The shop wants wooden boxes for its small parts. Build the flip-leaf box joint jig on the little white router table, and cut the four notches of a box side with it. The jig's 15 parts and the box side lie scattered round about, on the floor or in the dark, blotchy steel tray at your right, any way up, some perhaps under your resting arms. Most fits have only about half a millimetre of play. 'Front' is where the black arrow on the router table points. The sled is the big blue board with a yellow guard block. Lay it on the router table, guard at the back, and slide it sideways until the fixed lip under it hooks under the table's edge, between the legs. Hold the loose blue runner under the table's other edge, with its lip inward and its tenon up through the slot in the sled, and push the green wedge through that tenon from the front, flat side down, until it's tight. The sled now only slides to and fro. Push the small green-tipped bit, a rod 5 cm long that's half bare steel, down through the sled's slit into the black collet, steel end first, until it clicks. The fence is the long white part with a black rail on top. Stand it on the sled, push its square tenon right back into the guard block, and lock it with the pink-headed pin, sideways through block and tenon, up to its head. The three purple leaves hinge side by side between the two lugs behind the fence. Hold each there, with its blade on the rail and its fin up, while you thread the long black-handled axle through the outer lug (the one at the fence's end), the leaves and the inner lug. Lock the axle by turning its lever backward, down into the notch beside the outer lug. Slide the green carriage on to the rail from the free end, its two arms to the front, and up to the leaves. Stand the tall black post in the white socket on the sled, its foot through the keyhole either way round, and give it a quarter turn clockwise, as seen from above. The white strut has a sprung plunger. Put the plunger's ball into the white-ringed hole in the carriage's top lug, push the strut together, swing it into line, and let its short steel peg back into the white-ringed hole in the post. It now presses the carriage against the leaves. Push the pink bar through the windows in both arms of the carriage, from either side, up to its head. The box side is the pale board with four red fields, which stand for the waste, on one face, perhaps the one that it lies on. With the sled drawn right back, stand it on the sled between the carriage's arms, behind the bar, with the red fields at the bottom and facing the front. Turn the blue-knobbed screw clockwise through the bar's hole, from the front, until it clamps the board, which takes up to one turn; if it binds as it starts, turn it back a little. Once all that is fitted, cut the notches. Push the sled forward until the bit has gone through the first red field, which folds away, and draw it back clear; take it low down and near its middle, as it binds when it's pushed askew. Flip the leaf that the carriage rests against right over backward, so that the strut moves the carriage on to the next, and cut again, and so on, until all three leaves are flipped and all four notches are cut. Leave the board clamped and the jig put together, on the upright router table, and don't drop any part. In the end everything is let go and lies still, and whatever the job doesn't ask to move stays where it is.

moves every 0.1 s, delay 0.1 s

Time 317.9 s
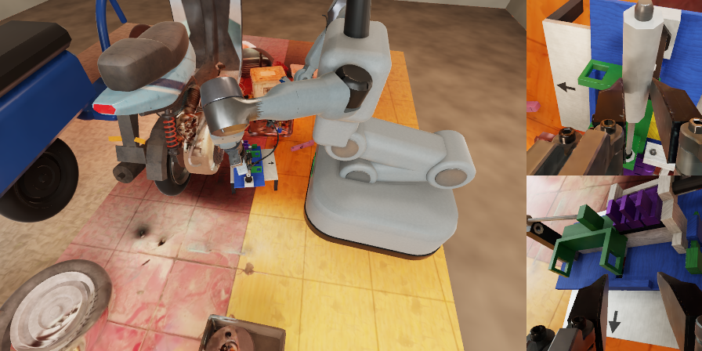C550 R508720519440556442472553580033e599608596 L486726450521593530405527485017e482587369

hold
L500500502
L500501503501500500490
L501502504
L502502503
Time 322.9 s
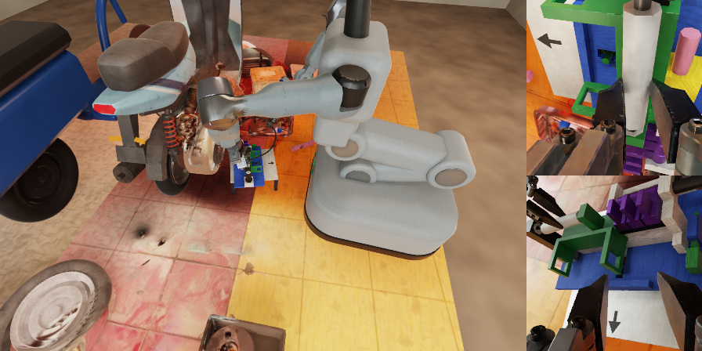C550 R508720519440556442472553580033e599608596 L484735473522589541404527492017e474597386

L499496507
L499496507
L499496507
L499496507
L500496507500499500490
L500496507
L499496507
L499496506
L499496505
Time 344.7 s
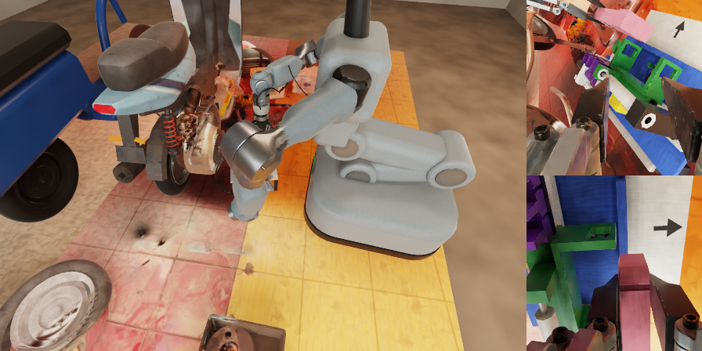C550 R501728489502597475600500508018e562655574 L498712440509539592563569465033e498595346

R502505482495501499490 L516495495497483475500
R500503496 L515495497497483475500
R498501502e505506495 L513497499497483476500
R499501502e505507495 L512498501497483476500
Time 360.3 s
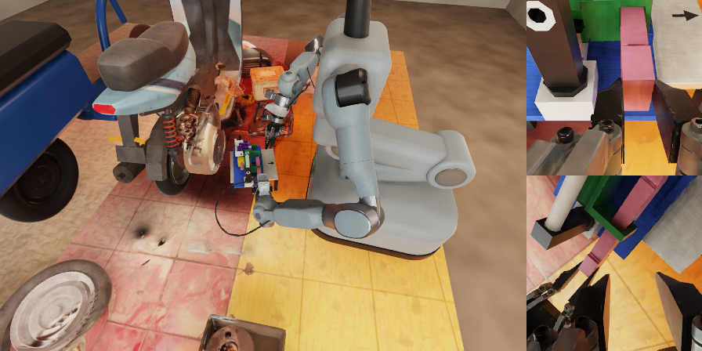C550 R508718475473589464564545562031e574650581 L499743451491547588600501510018e573660347

L498499509
L498499507
L498499507
L498499507
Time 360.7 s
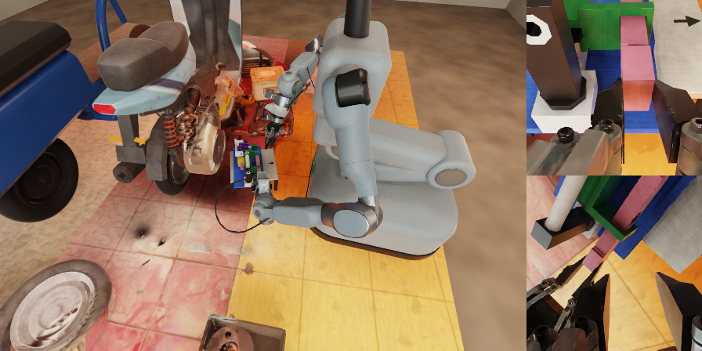C550 R508718475473589464564545562031e574650581 L499743454491547588600501510018e572662348

L498499507
L498499505
L499499503
L499499501
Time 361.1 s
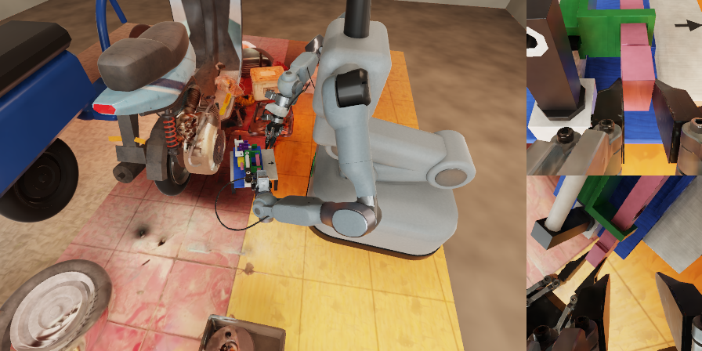C550 R508718475473589464564545562031e574650581 L498743455491547588600501510018e572662349

L499499501
hold
L499499501
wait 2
L498499503499500501490
L498499505
L499499504
hold
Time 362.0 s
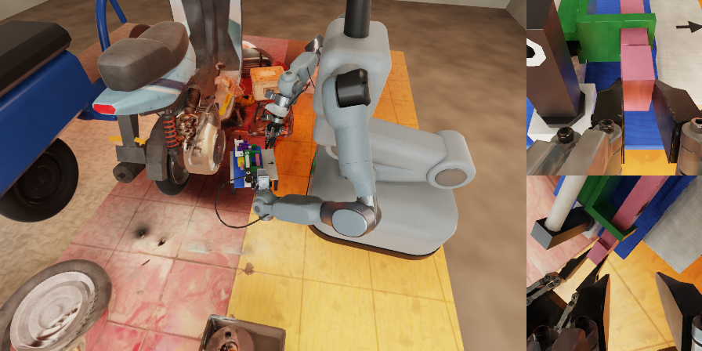C550 R508718475473589464564545562031e574650581 L498743457491547588600502510018e572663349

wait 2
L499500501
L499500502
L499500503
L499500503
L499500503
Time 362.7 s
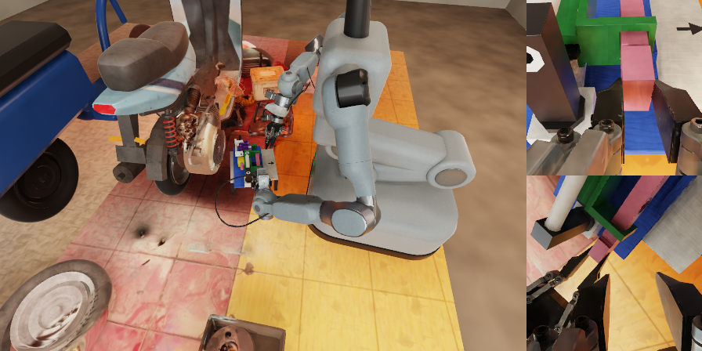C550 R508718475473589464564545562031e574650581 L498743458491547588600502510018e572663350

L499500503
L499499504
L499499504
L499499504
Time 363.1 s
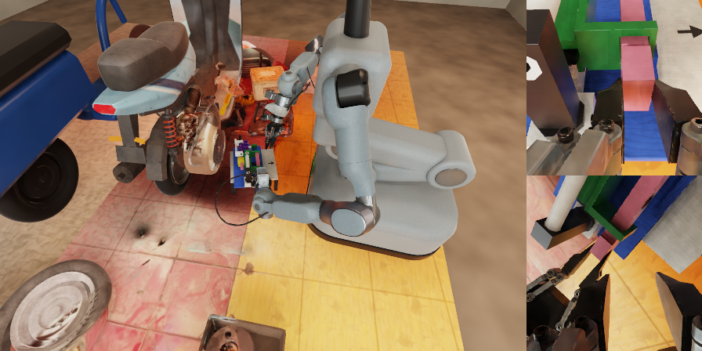C550 R508718475473589464564545562031e574650581 L498743459491547588600502510018e572664350

L499498505
L499498505
L499498505
L499499505
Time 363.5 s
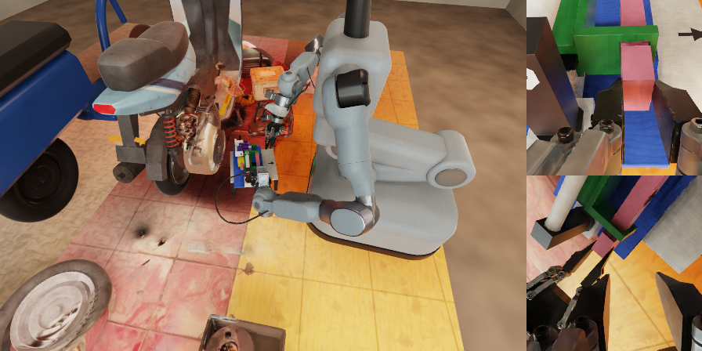C550 R508718475473589464564545562031e574650581 L498743460491548587600502510018e572664351

L499498505
L499498505
L499498505
L499498505
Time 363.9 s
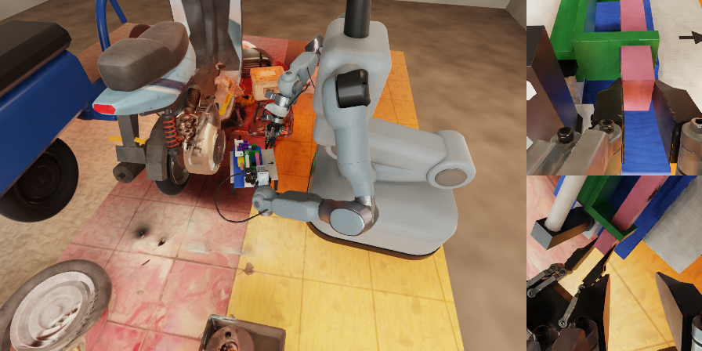C550 R508718475473589464564545562031e574650581 L498743462491548587599502510018e572665351

L500498505
L500498505
L500500500
hold
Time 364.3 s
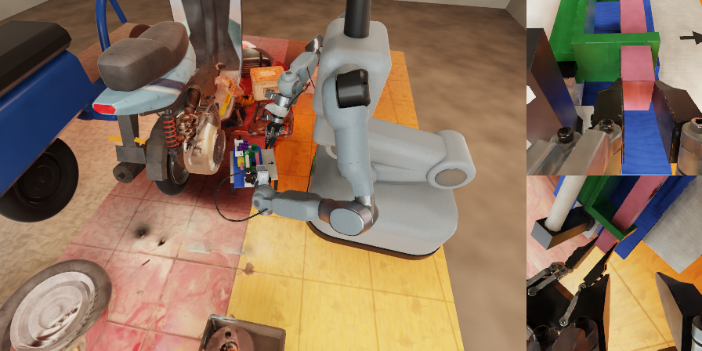C550 R508718475473589464564545562031e574650581 L498743462491548587600502510018e571665352

hold
hold
hold
L500500501499500500514
L500500501499500500512
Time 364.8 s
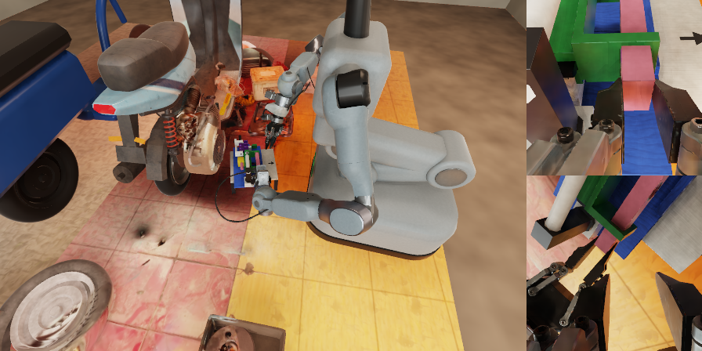C550 R508718475473589464564545562031e574650581 L498743462490548587599502510019e571665352

L500500500500500500510
L502502498
L502503498
L502502499
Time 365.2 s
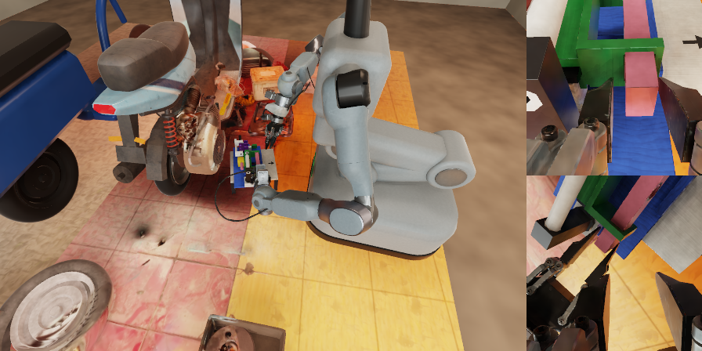C550 R508718475473589464564545562031e574650581 L497743463490547587599502510028e571665352

L502501499
hold
hold
hold
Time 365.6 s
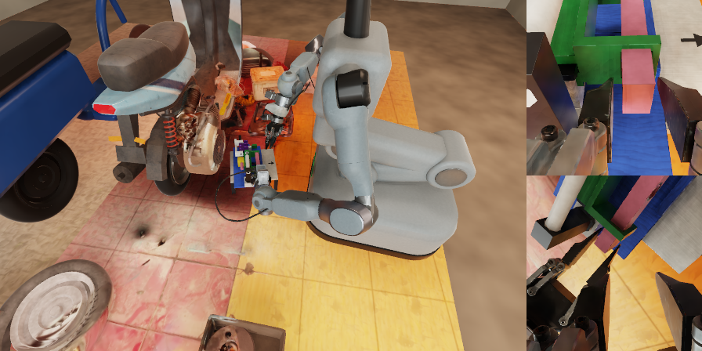C550 R508718475473589464564545562031e575648582 L498743462490548587599502510028e572665351

hold
R498486520500500500540 L501497494
R495472540500500500540 L501494488
R498473552501511507540 L501490481
R509481552500521513540 L502486477
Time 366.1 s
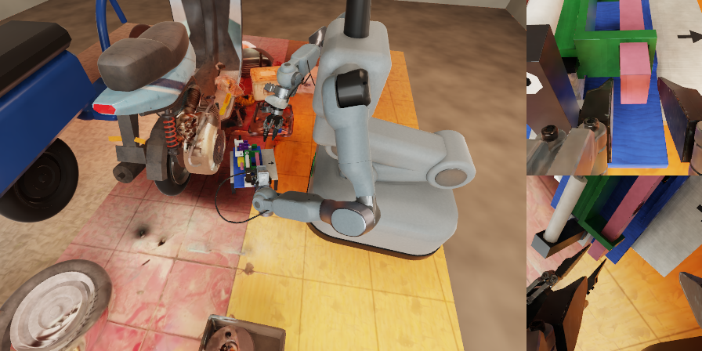C550 R505711490467588466567547558072e584636588 L498741458490548587599502510028e572662348

R530491551500519509530 L502483476501501502500
R534494554502515506517 L501481478501502504500
R533497556504517505505 L500478482501502505500
R536500556505519505500 L500475484502502504500
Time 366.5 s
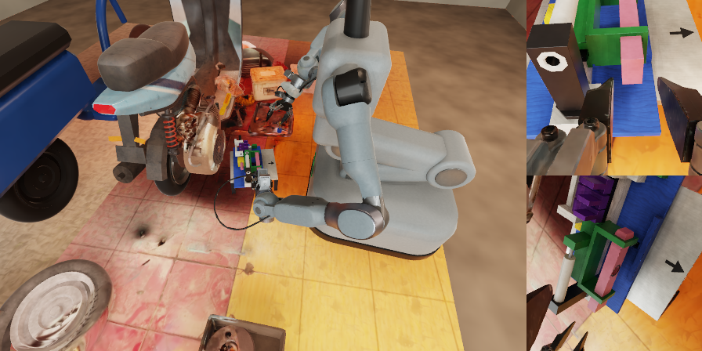C550 R516707513448583481573555539101e602611595 L499733449490547588600506508028e574655342

R525502530503511502500 L500485492502502502500
R513503506 L500496497
R501500497
hold
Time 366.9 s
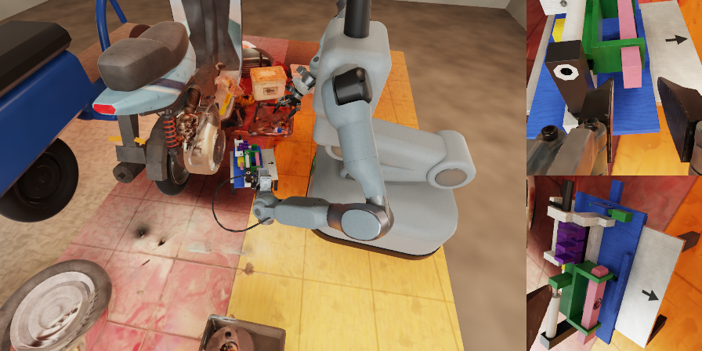C550 R522707521445582488576556534101e606598595 L499730447491545589600508506028e574652340

hold
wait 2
R518509521503502499500
R534518541506504498500
R545526554512507495500
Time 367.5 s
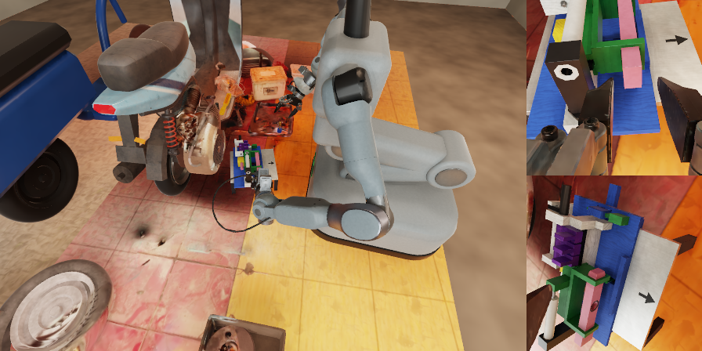C550 R528710528445583492577555534101e606594595 L499730447491545589600508506028e574652340

R545526553516509493500
R544525549515509493500
R542525549511507494500
R524515532509505498500
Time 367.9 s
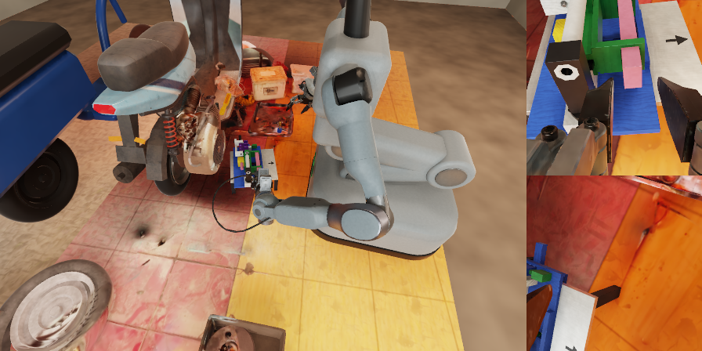C550 R546720548453587514585541534101e609590594 L499730447491545589600508506028e574652340

R525515534511506498500e540512488
R532519541513508498500e559523479
R545528557516511497500e569526471
R553536562516512496500e569531467
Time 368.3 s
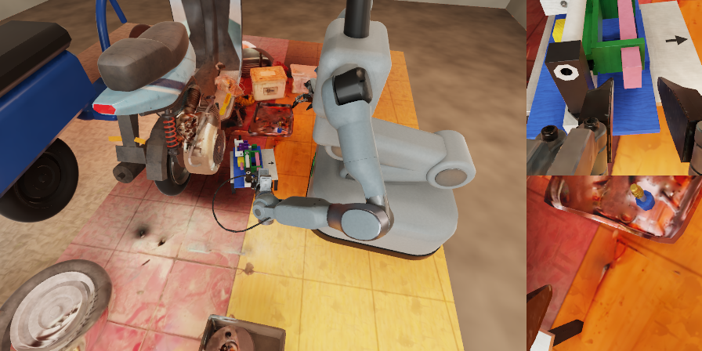C550 R554723562456585528588534535101e621592589 L499730447491545589600508506028e574652340

R557542561515512495500e563536467
R555542558514511495500e549535470
R547534553512509495500
R540527552512507496500
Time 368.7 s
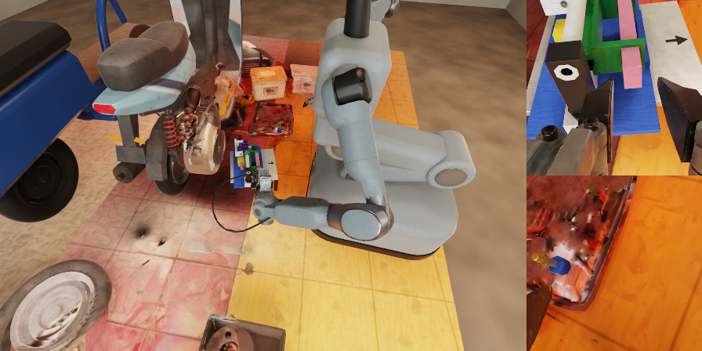C550 R575737585467580550594522527101e640602578 L499729447491545589600508506028e574652340

R541526553513507496500e527528474
R542527553513508496500e529533468
R542529552513509495500
R540529553513509495500
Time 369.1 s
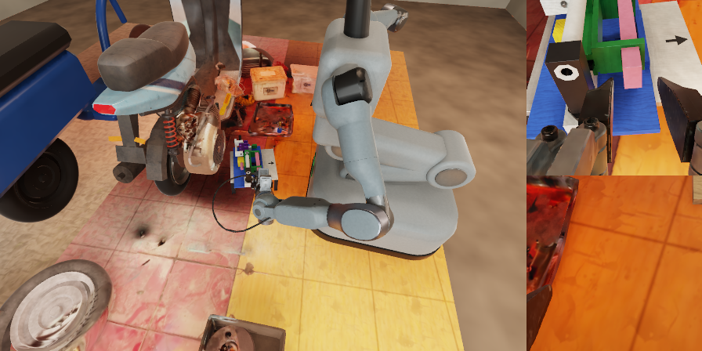C550 R591748605477571566597512520101e648615567 L499729447491545589600508506028e574652340

R539529553514509495500e513549465
R540530553516509494500e511557458
R540535551512509496500
R535537551507506498500
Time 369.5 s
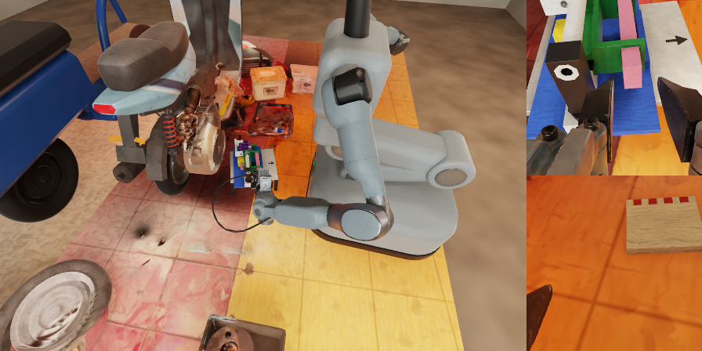C550 R605760625489558581599504510101e650634556 L499729447491545589600508506028e574652340

R525536540504503498500
R515535528e487542474
R506528516e490535473
R507519513
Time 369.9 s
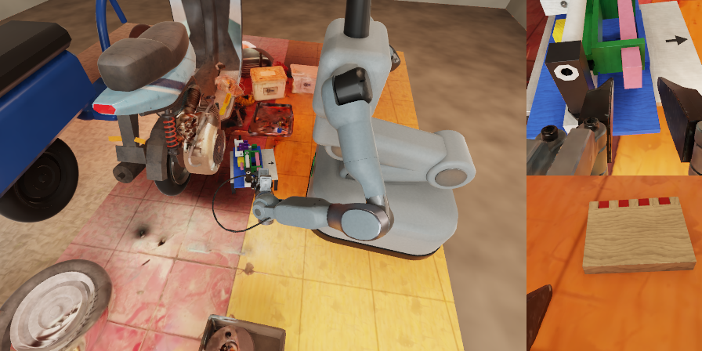C550 R611774636492556582600502509101e646649549 L499729447491545589600508506028e574652340

R503508509
R501503503e499505495
Re502502495
hold
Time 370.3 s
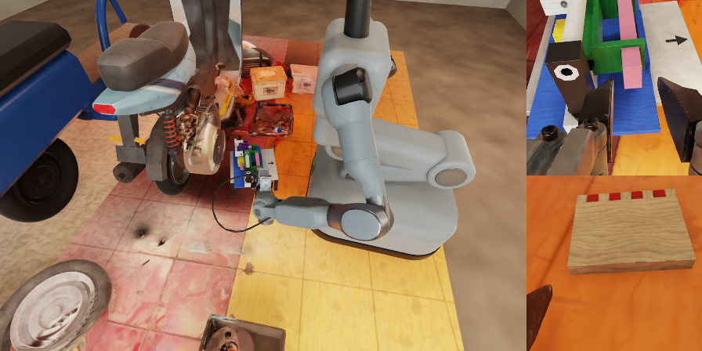C550 R611776638492556583600502508101e644653546 L499729447491545589600508506028e574651339

hold
hold
L499479492502502506500
L498457484504505511500
L497470487502503508500
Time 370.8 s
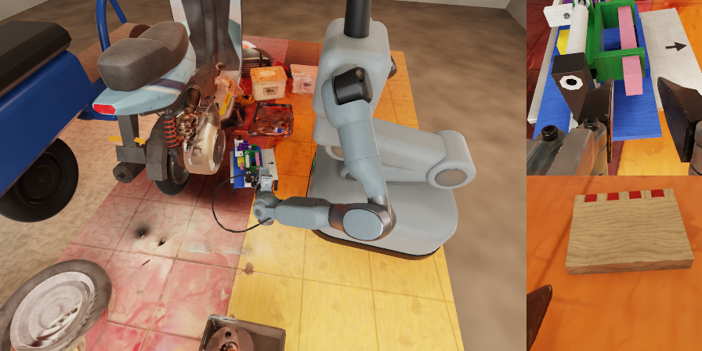C550 R611776638493556583600502508101e644654545 L498721444490541591599515504028e575649338

L500491496
L503500500
hold
hold
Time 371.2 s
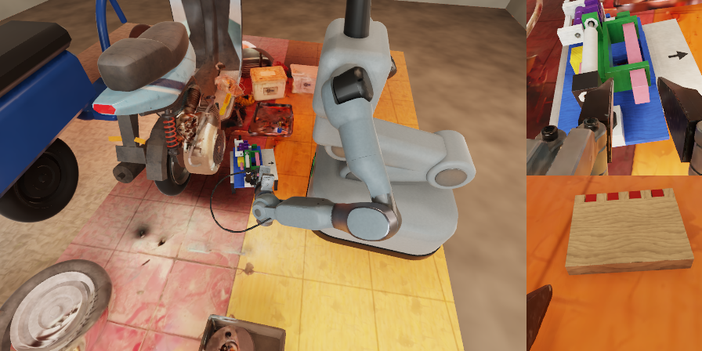C550 R611776638493556583600502508101e643654545 L499719443490540591598517503028e575645335

hold
R499503505499500499500
R499505509
R498504511e495510492
R500505508500500499500e496512487
R503502505
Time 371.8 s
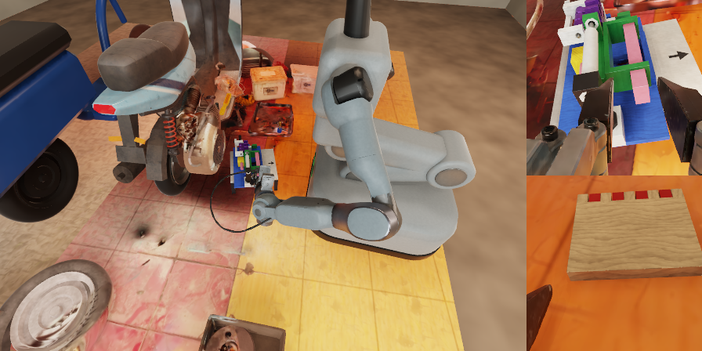C550 R610779642493557582600500508101e642657544 L499719443490541591598517503028e575645335

R501501506
R500502505
R500503506e496507494
R500504506e495508493
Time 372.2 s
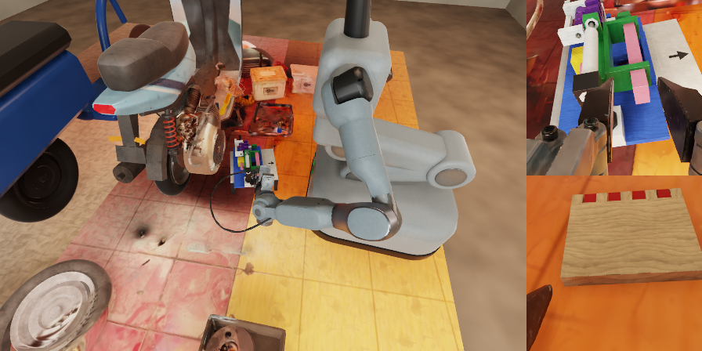C550 R610779643493557582600500509101e640659542 L499719443490541591598517503028e575645335

R501503505
R501501503
hold
hold
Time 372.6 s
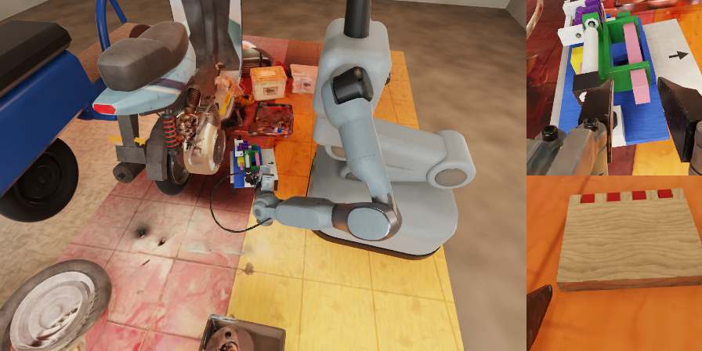C550 R611780645493556582600500508101e639661541 L499719443490541591598517503028e575645335

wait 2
R500500503
R499502505
R499502506
R500502506
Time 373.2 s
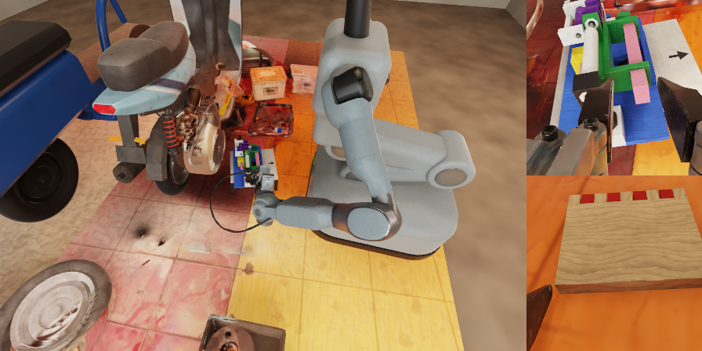C550 R610781646493556582600500508101e638661542 L499719443490541591598517503028e575645335

R501503506
R500503505
R500503505
R500504505
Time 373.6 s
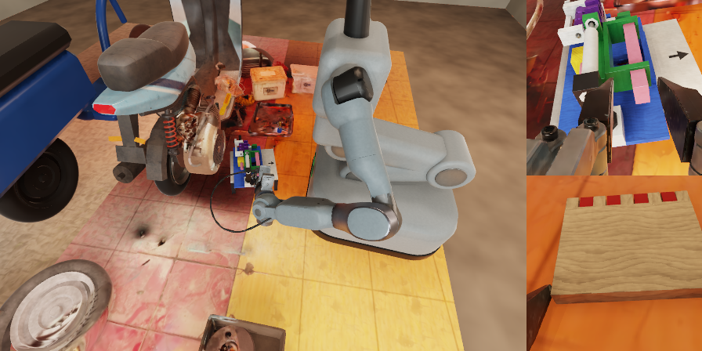C550 R610782648493556582600501508101e636663543 L499719443490541591598517503028e575645335

R500503505
R500502502
hold
hold
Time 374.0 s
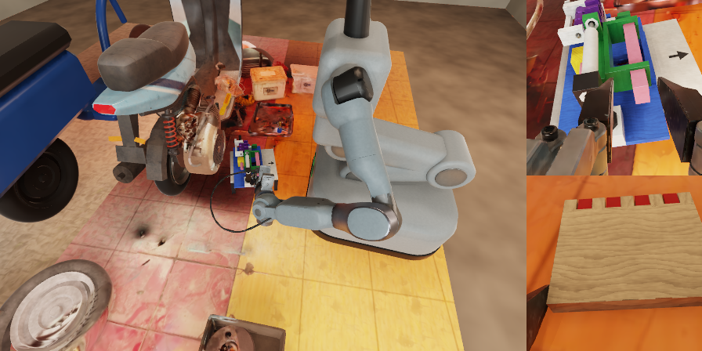C550 R610783649493556582600500508101e634663543 L499719443490541591598517503028e575645335

hold
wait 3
R500500501500500499460
R500500501500500499460
R500500500500500500460
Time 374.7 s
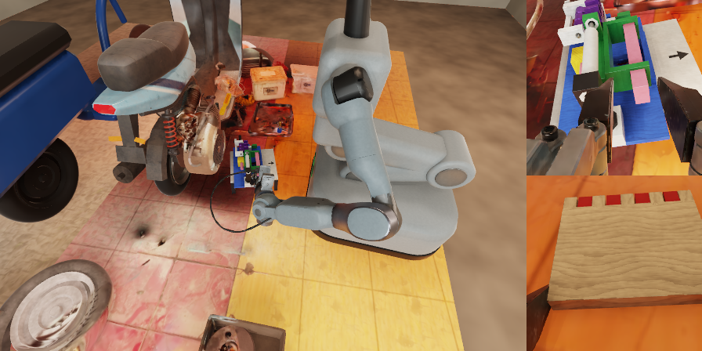C550 R610783649494556582600500508098e634663543 L499719443490541591598517503028e575645335

R501500500500500500460
R501500500500500500460
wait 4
R501485500
R501470500
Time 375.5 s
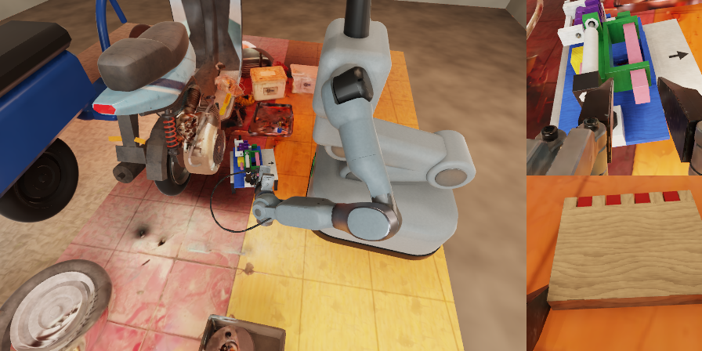C550 R611782649494557582600499507098e637660544 L499719443490541591598517503028e575645335

R490453501504489499490
R479446500507478498490
R478448494508473495490
R477451490509471494490
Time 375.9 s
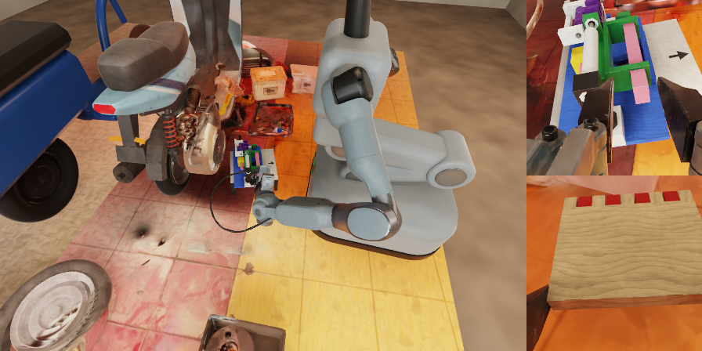C550 R606762649476551583595493532098e649646546 L499719443490541591598517503028e575645335

R473454483508470493490
R473457479507471491490e518460506
R469459474507471491490e516461503
R469459475507472491490
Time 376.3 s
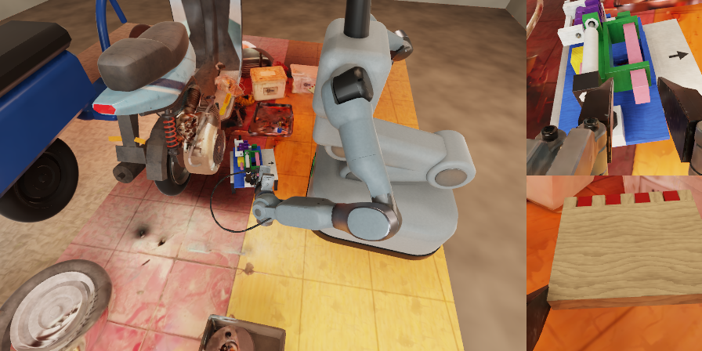C550 R595744641448547572571476567098e656628551 L499719443490541591598517503028e575645335

R467461471507472490490
R465461467507472489490e505454511
R463465461506472488490e504454508
R462465462507473487490
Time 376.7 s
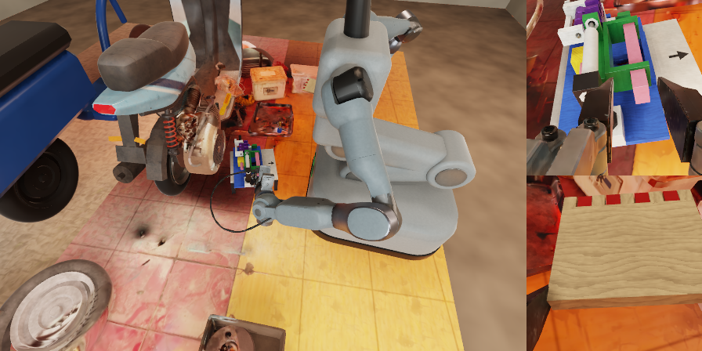C550 R583730627431552551533459585098e658610556 L499719443490541591598517503028e575645335

R459466458507473487490
R458468455507473487490
R458470452507474486490
R457470450508474486490
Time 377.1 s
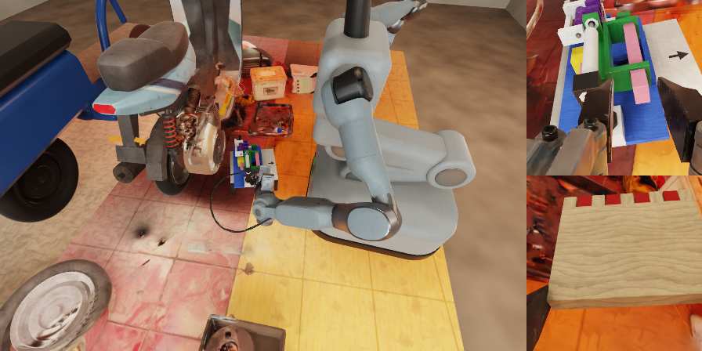C550 R568718611429563530489447584098e654590562 L499719443490541591598517503028e575645335

R456472446508474486490
R455473446508474486490e480462511
R454475444508474486490e478467513
R455477442508474486490
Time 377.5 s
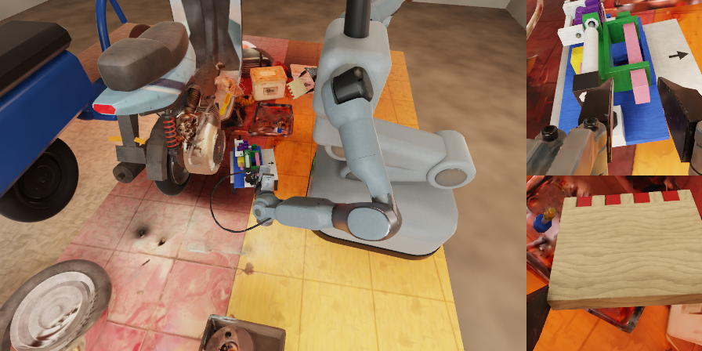C550 R553709591437576514447445565098e648577566 L499719443490541591598517503028e575645335

R456478441509475486490
R456479441510476487490
R455480439510475488490e470505529
R457482439510475488490e461515538
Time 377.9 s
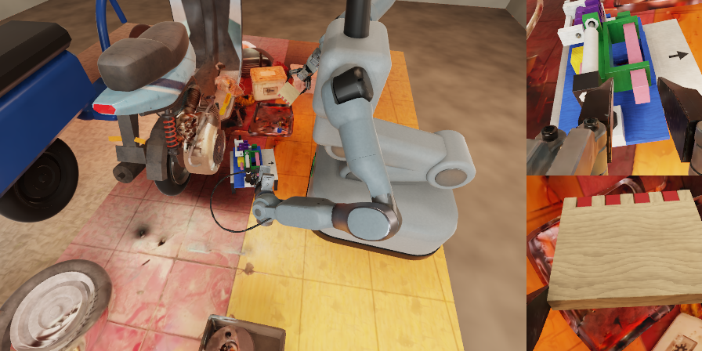C550 R538702570452588507418453534098e637576574 L499719443490541591598517503028e575645335

R458484439510475489490
R458484438510474489490
R459486439511474490490
R459487440512474492490
